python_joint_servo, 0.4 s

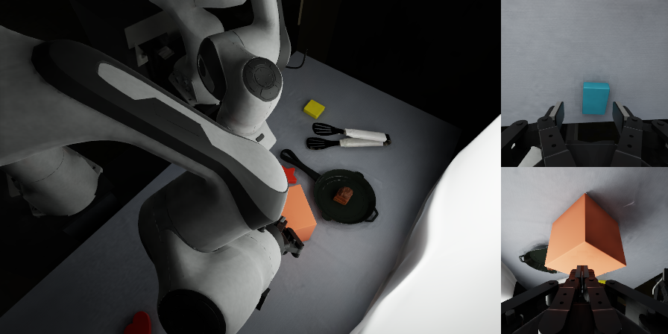R joints -31 21 46 -131 44 137 10, 475 1 144, -15 67 -73, -97 -22 0, 1. L joints -50 -3 20 -163 -16 139 -62, 221 85 70, -38 -1 -92, 1 -100 1, 57. Camera 585 -200 701, -36 39 -84, 73 68 0
right.servo_j([-0.534, 0.369, 0.798, -2.280, 0.769, 2.391, 0.181])
right.gripper.move(0.001)
left.servo_j([-0.864, -0.056, 0.345, -2.840, -0.276, 2.432, -1.074])
left.gripper.move(0.057)

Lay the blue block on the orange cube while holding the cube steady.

right.servo_j([-0.556, 0.364, 0.803, -2.289, 0.784, 2.374, 0.154])
right.gripper.move(0.000)
left.servo_j([-0.890, -0.048, 0.318, -2.847, -0.306, 2.455, -1.073])
